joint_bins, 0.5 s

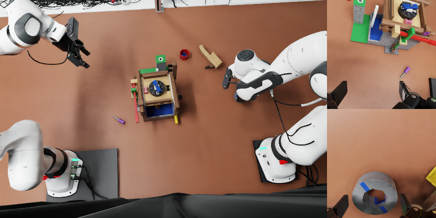R joints 44 5 -21 -158 -18 151 -28, 319 -425 33, -10 -24 -97, 92 -39 0, 88. L joints -83 -25 71 -133 -10 120 70, 433 351 275, -20 -50 -84, -95 -10 28, 88. Camera -165 28 1171, 35 -1 -94, -6 -100 -1

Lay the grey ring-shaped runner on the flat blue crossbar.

127 136 129 128 129 137 128 255 128 128 128 128 128 128 128 255
